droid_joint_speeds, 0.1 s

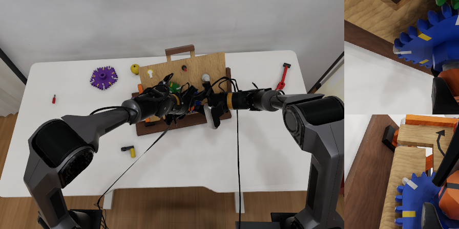R joints 13 129 -67 -83 -55 -23, 393 -28 132, 19 88 -44, 60 25 76, 32. L joints -40 117 -74 -5 19 -79, 371 -18 151, 35 -40 -85, 59 -61 53, 25. Camera 14 -10 873, 41 6 -91, 2 -100 -6

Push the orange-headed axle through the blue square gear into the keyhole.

[0.00, 0.00, 0.00, 0.00, -0.02, 0.00, 0.32, 0.03, 0.00, -0.01, -0.13, 0.03, 0.19, 1.00]
